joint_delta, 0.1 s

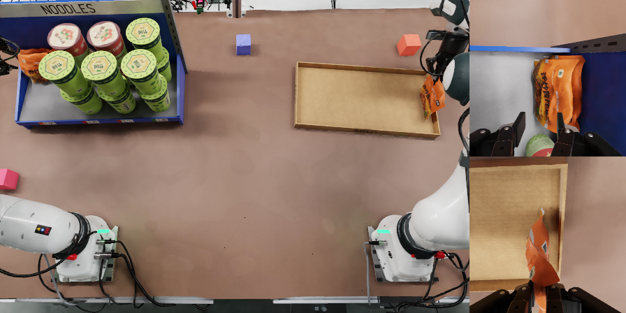R joints -3 49 -21 -73 7 84 -17, 541 -725 104, -58 5 -82, -11 -99 1, 15. L joints -14 -9 37 -137 -8 151 -61, 532 746 261, 41 1 -91, 91 2 41, 42. Camera -91 13 1034, 35 1 -94, 0 -100 -1

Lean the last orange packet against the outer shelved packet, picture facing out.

R498486500502499488496485 L506477487505528476470500
